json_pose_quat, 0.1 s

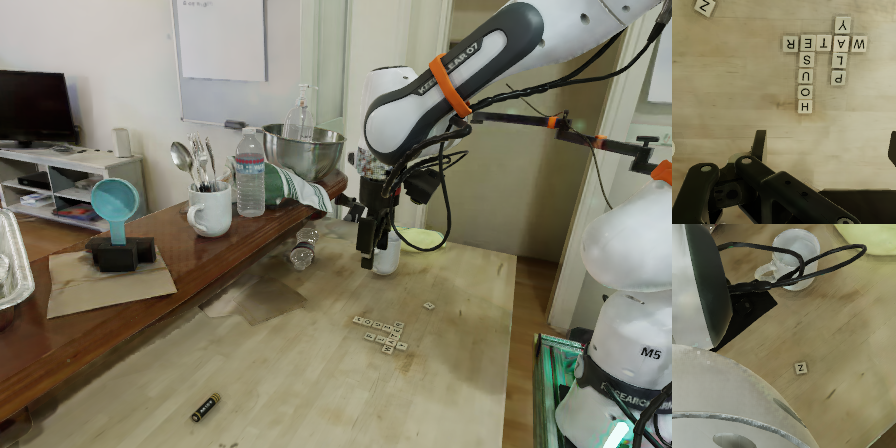R 422 -63 153, -1 0 -100, 0 100 0, 89. Camera 223 634 518, 35 -86 -38, -92 -39 5
{"arm": {"position": [0.422, -0.063, 0.153], "rotation": [0.003, 0.000, -1.000, 0.002], "gripper": 0.089}}

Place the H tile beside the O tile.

{"done": true}
